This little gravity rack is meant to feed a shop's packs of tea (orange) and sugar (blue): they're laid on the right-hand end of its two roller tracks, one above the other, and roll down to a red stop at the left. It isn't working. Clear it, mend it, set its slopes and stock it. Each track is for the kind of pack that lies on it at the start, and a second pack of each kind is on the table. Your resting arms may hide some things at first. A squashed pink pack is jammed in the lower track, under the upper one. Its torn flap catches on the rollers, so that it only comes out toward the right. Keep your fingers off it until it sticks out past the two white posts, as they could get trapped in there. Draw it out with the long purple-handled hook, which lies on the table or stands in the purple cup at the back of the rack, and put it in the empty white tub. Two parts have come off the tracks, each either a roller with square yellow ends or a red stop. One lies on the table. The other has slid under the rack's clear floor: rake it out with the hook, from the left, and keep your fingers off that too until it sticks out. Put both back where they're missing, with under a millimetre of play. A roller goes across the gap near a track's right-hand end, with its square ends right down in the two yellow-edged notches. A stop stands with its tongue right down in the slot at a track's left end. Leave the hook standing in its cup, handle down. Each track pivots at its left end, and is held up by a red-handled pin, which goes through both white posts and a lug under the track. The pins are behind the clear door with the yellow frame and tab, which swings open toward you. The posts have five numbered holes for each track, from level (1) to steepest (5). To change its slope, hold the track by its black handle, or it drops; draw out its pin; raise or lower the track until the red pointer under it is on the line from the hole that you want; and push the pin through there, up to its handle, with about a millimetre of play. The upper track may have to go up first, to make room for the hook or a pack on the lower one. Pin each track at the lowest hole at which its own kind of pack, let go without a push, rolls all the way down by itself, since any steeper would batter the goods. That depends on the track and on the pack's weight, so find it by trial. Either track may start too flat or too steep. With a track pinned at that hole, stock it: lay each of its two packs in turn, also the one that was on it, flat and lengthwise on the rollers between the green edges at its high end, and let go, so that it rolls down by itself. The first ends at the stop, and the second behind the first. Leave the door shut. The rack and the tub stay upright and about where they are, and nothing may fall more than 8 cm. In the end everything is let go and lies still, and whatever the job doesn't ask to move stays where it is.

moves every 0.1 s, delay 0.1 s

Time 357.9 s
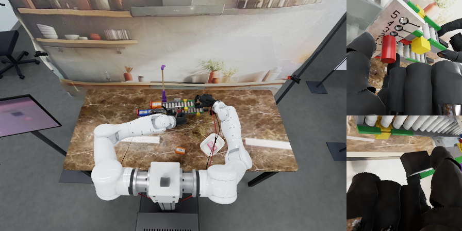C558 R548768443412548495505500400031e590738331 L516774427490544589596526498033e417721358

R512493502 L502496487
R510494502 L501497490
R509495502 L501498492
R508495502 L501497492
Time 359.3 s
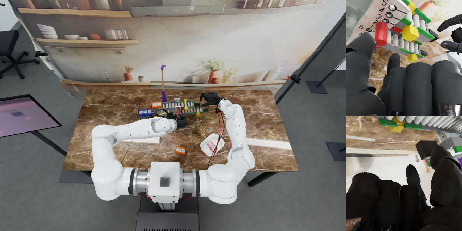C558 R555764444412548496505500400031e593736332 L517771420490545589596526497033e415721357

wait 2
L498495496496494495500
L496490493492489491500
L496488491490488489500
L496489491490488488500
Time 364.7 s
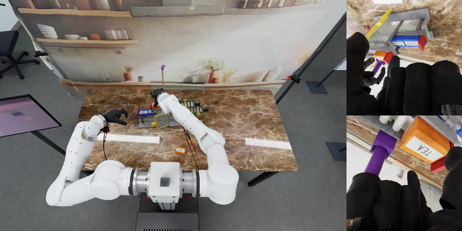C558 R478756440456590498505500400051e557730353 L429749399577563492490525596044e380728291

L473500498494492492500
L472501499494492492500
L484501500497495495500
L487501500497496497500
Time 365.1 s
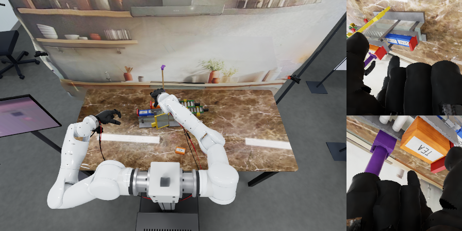C558 R478756440456590498505500400051e557730353 L420749399584555495484533593044e381729289

L486500499497496496500
L485500500497496496500
L488501499497496496500
L490501500498497497500
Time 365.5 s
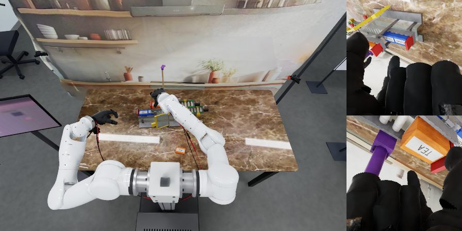C558 R478756440456590498505500400051e557730353 L415749399586550496482538591044e382730288

L491501500498497498500
L491500500498497498500
L491500500499497497500
L492501500499498497500
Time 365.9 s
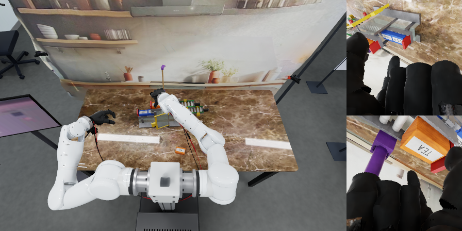C558 R478756440456590498505500400051e557730353 L412748399588547498480540589044e382730288

L496502499
hold
hold
hold
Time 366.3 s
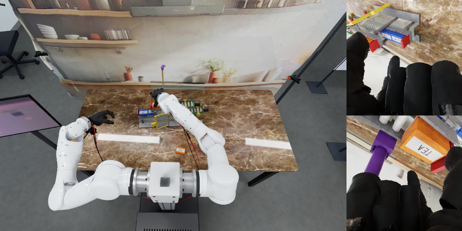C558 R478756440456590498505500400051e556730353 L411749399589546498480541589044e382730288

R498509500
R496515500
R496519499
R498512500
R499510500
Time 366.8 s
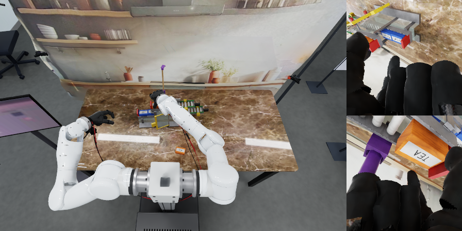C558 R477761440456590498505500400051e555731353 L411749399589546498480541589044e382730288

R499510500
R499511499
R499510499
R498510500
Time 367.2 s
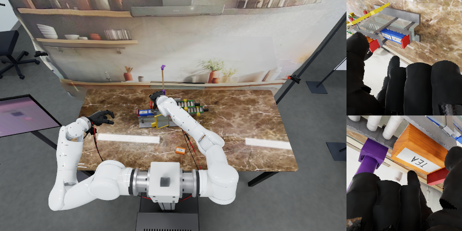C558 R476763440456590498505501400051e554732352 L411749399589546498480542589044e382731288

R498510500
R499509499
R500506499499501500495
R500503500499501500495
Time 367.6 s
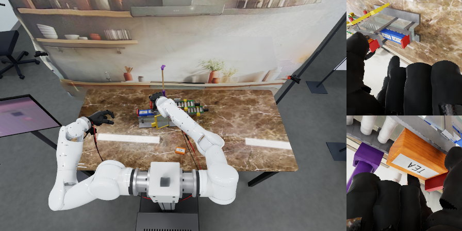C558 R475766440456590498504500400051e554733352 L411749399589546498480542589044e382731288

R501502500500500500489
R501501500500500500489
R501501500500500500489
R501502500500500500489
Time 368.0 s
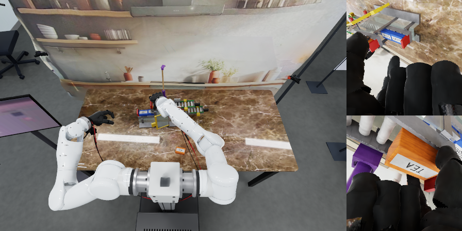C558 R475766440456590498504500400039e553733352 L411749399589546498480542589044e382731288

R501502500500500500489
R502502500500500500495
R502502500499500500495
R502502500499500500495
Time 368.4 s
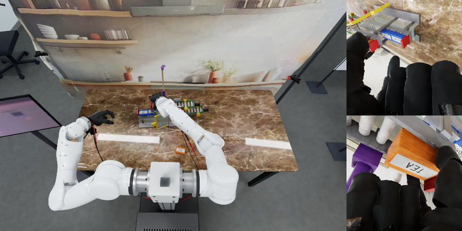C558 R475766440456590498504500400039e553733352 L411749399589546498480542589044e382731288

R501502500500501500505
R501502500
R501502500
hold
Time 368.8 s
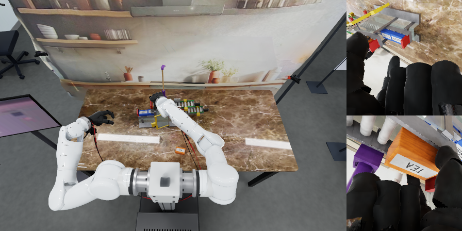C558 R475766440456590499504501400039e554733352 L411749399589546498480542589044e382731288

R500502499
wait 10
R502488499
R502474499
R515465491502497505500
R525461481505495510500
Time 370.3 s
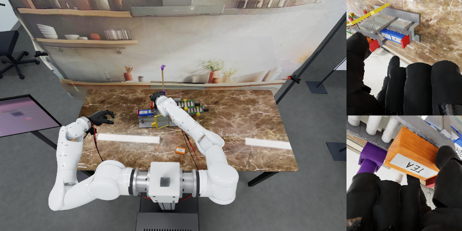C558 R477759437454589498506500400039e558733351 L411749399589546498480542589044e382731288

R535471485505497507500
R531477490505497504500
R530479495505497502500
R532482500504498500500
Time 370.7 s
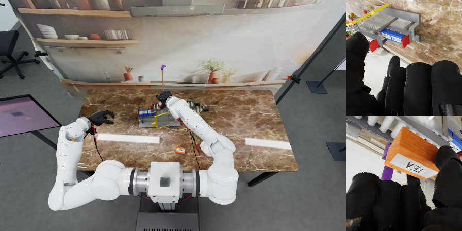C558 R489752432449586500509506401039e571735346 L411749399589546498480542589044e382731288

R533484504504499499500
R534486506503500498500
R534489509502500497500
R535491512502500496500
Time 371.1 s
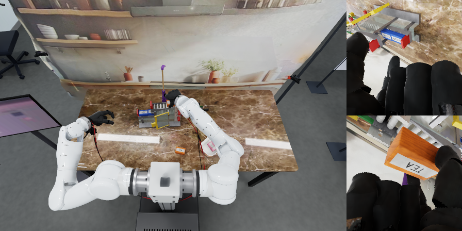C558 R504748432452588502512508401039e582733343 L411749399589546498480542589044e382731288

R535492513502501495500
R533498515501502496500
R531503516499502497500
R529505515499503498500
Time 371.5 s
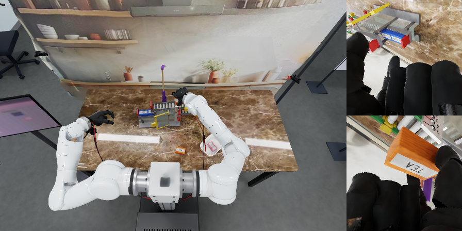C558 R516749436457590502511507401039e587731342 L411749399589546498480542589044e382731288

R519501511
R512504508499502500500
R509508507498502501500
R509509507498502502500
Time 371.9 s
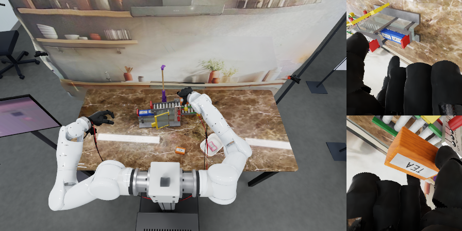C558 R523752439459591501508504400039e588730341 L411749399589546498480542589044e382731288

R507506506
R506504505500501501500
R505502504499502501500
R505502504
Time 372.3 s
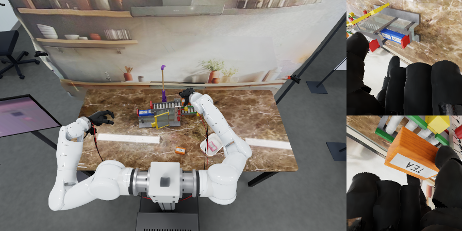C558 R526757441458591499506501400039e588731341 L411749399589546498480542589044e382731288

R504501505500501502500
R503501504
R503501504500501501500
R502499503
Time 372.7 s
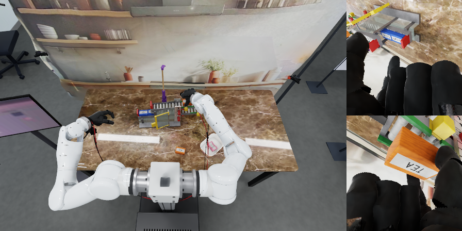C558 R528759442456590498505500400038e588731340 L411749399589546498480542589044e382731288

R500496502
R499495502
R499495502
R499495502
R499495502
R499495502
R499496502
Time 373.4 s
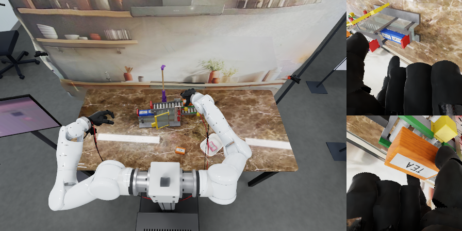C558 R528759442456590498504500400038e588731340 L411749399589546498480542589044e382731288

R500497501
hold
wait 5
R499503500501501501500
R498506500
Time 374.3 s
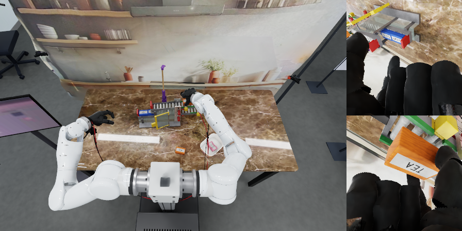C558 R528758442455589500504502400038e588731340 L411749399589546498480542589045e382731288

R499509499501502500500
R499507499
R498508498
R499508499
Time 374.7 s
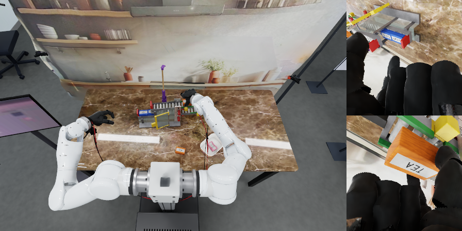C558 R528760442455589502502503400038e588732339 L411749399589546498480542589045e382731288

R499508499
R499506499
R499503499
R499503499
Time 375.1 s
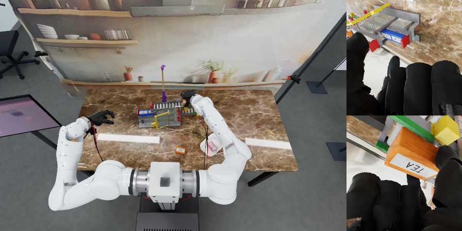C558 R528762442455589502502503400038e588733339 L411749399589546498480542589045e382731288

R499503499
R499502499
R499502499
R499502499
R499502499
R499502499
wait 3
R500501500500500500521
R500500500500500500521
R500500500500500500510
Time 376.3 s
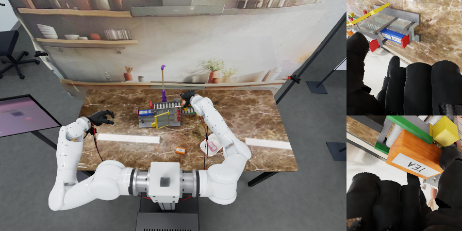C558 R528762442455589502502503400052e588733339 L411749399589546498480542589045e382731288

hold
hold
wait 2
R503490495
R507481491
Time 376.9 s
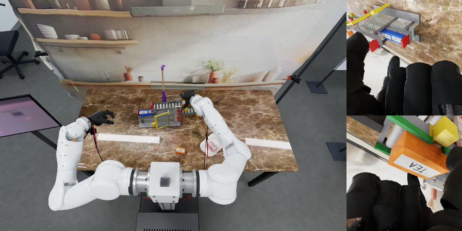C558 R527761441455589501502502400053e589733338 L411749399589546498480542589045e382731288

R509475490
R509475489
R505484494
R503494499
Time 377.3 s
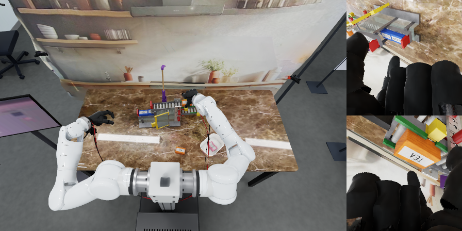C558 R530753437455589501502503400053e592731337 L411749399589546498480542589045e382731288

R502499500
R502499500
hold
hold
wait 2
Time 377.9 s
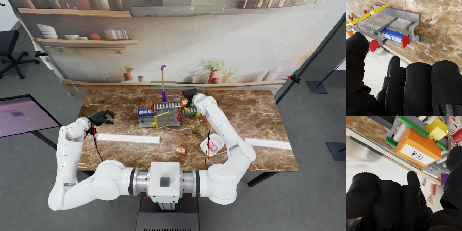C558 R531753437455589502502503400053e594731336 L411749399589546498480542589045e382731288

hold
R509494502499500507495 L510503499504504505500
R519488504498499515495 L519506498508509510500
R531489508498500517492 L526508496509512512500
R533494508498501516494 L526508496509512512500
R536502508498501516490 L528508496510512511500
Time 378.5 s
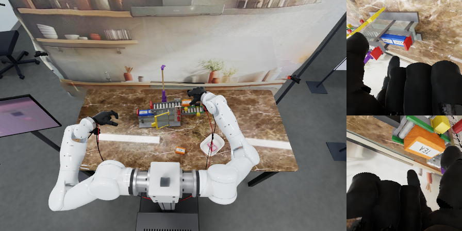C558 R539748438435576499504501400044e597731332 L419752398579561494488526596045e383731287

R537508509498500516493 L528508496510511511500
R525508506499501509500 L518505496505506506500
R522513506499501508500 L517504497504506505500
R524517507499499512500 L519506498507508509500
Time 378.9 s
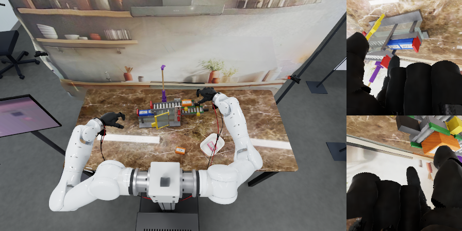C558 R549750440423564498505502400036e599731329 L427754396571570493496514599045e383731286

R525519507497501510500 L519504498506508507500
R518523507497501510500 L521504498507509508500
R514527508499500512500 L525506499509510511500
R508525506498501509500 L530506497510512511500
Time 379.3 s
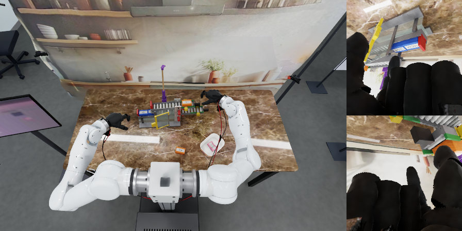C558 R558760443414550496505501400036e597733330 L435757396559580493507503600045e383731287

R498517504498501505500 L530506498510512511500
R490508502 L530506499510511511500
R489507500 L531505499510511511500e495496511
R491505499 L532505499510512512496e495496514
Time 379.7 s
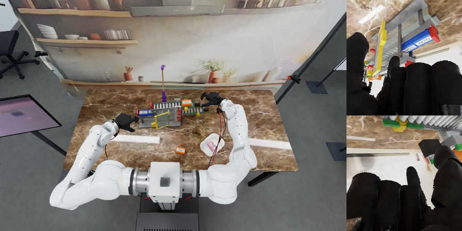C558 R557764444411546497504500400036e595734331 L445760395546589498521491597045e383732290

R492505498 L531506500510512512500
R495503499 L531505501510511511500
R497502499 L531505501510511512500
R498502500 L532504502510511511500
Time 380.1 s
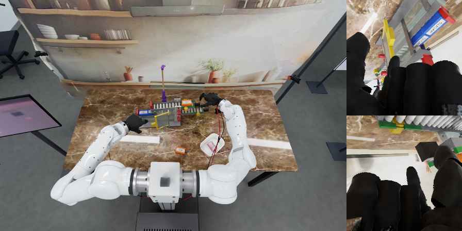C558 R555765444411546496504500400036e594735331 L457763395527596508541481589044e383732296

R498502500 L532504502510512511500
R498502500 L531504503510512511500
L531503504510511511500
L531503505510511511496
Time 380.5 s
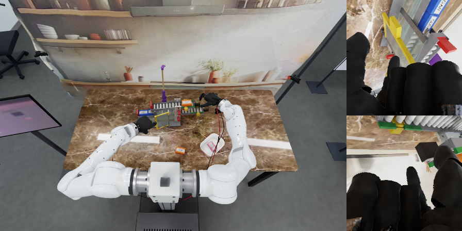C558 R555765444411546496504500400036e594735331 L469765396513597520558477578044e387737304

L530504505509511511500
L529504506509510512500
L528504507510510512500
L529503508510511512500
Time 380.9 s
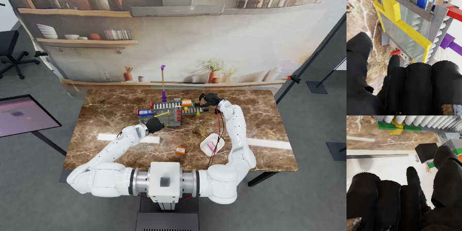C558 R555765443411546496504500400036e594735331 L480768399499594533573477565039e393741312

L528504508509511512500
L528503510509511512500
L527503510509511512500
L526502511509511512500
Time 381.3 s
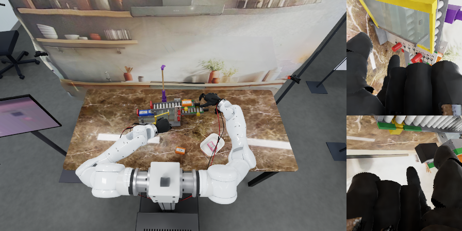C558 R555765444411546496504500400036e594735331 L491769402489587547585484550039e399744321

L525502512509511512500
L524502513509511512500
L523502513509511513500
L523502514509511513500
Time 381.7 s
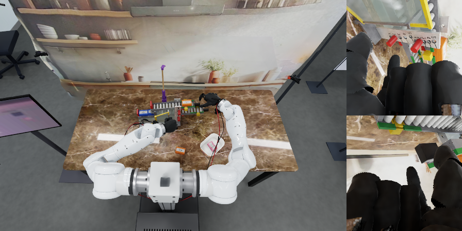C558 R555765444411546496504500400036e594735331 L500771407483577561594494534039e406743331

L523501515509511513500
L521501516509510513500
L520500517509510513500
L512500510506507507500
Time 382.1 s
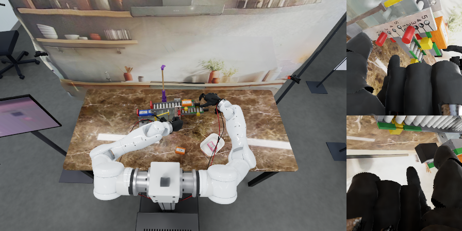C558 R555765444411546496504500400036e594735331 L508771412480566572598506521039e411741340

L509499510505506506500
L509501511505506508500
L511499512505506508500
L507499507503504505500
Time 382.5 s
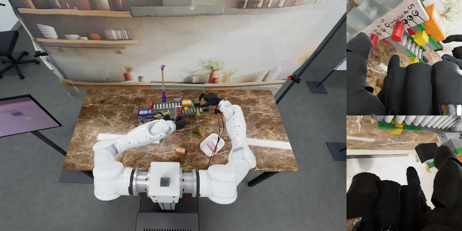C558 R555765444411546496504500400036e594735331 L514771416481557580598516512039e415737346

L505499506503503504500
L505500506503504505500
L505500506503504505500e503488512
L504500507503503504500e503488511
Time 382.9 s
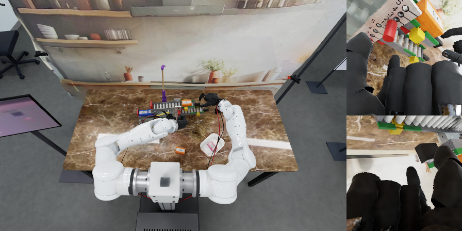C558 R555765444411546496504500400036e594735331 L516771418482553583598521508039e417735349

L505499507503503504500
L505499506503503504500
L504499504502503503500
L502500502
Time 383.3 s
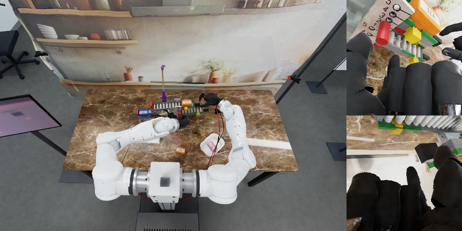C558 R555765444411546496504500400036e594735331 L518771420483549586597526504039e419731353

hold
hold
hold
R494503499 L499503506
R489506499 L498506511
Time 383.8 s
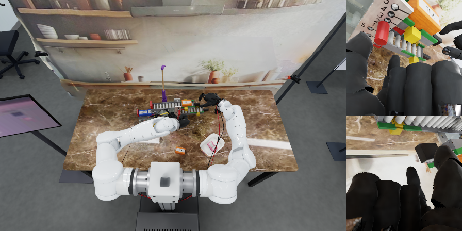C558 R554766444411546497504500400036e593735331 L518772421484549586597526504039e419731353

R486507498 L496507512
R492505498 L498504507
R494504498 L498503505
R494504499 L499503505
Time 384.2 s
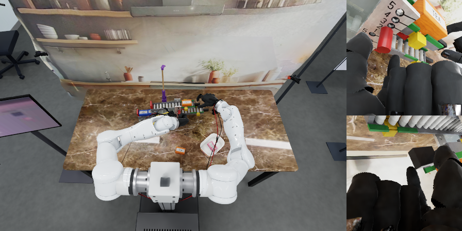C558 R550767444411546496504500400036e592737331 L517774425483549586596526504039e420730354

R492504498 L498504506
R493504499 L499503506
R493505499 L499503506
R493505499 L499503506
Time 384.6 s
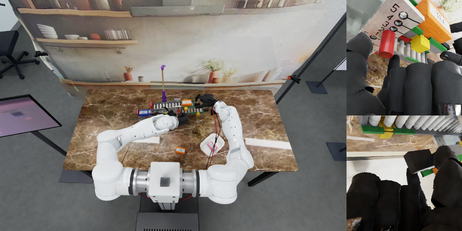C558 R547769443411546496504500400036e591737331 L517775427483548586596526504039e421730354

R496503498500500500464 L499502504500499500462
R498501499500500500464 L499501501500499500462
R500501499500500500495 L501499500500500499489
R500501499500500500494 L501499500500500499489
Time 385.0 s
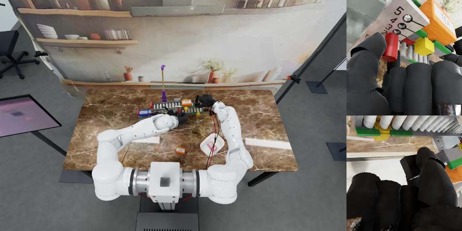C558 R546769443411546496504500400009e591738331 L516776428482549586596527505015e421730355

R500501499500500500494 L501499500500500499489
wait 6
R500498500500500498494
R500495500
R500495500
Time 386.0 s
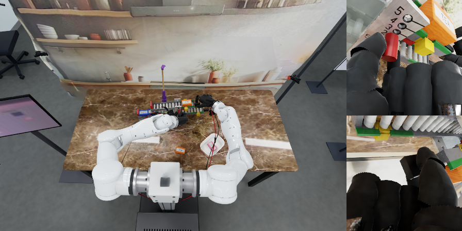C558 R546769443412548497504500400009e591738331 L516776428483549586596526505015e421730354

R500497500
R500497500 L502499486
R500497500 L503499472
R500498500 L504500466
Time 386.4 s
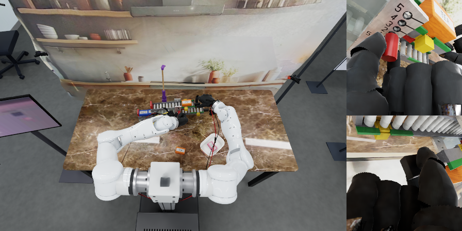C558 R546769443412548496504500400010e591738331 L516776423482548586596526505015e420731353

R500497501 L503500471
R500497501 L503501476
R500497501 L501503485
R500497501 L500504488
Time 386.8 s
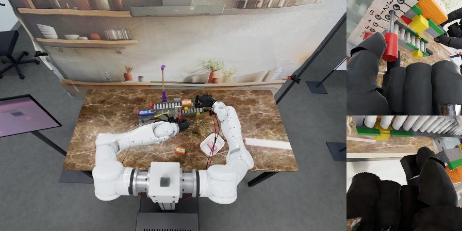C558 R546769443412548496504499400010e592738331 L517775414483548586597525505015e417734350

R500497501 L499504488
R500497501 L499504487
R500497501 L499504489
R500497501 L498504491
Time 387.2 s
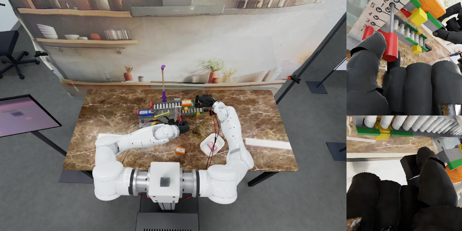C558 R546769443412548496504500400010e592738331 L518775411484548586597524505015e417735349

R500498501 L498504491e497497501
L498504491e497497501
L498502493
L498502496
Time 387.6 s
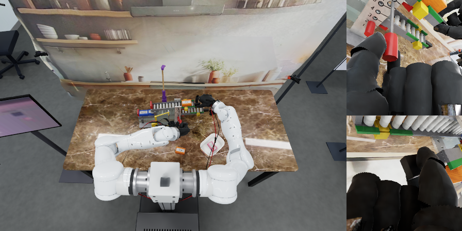C558 R546769443412548496504500400010e592738331 L518775407484549586597524505015e416735349

L497504498
L497504498
L497504498
L498504499
L497505499
L497504499
L497504499
L497504499
L497504499
L497504499
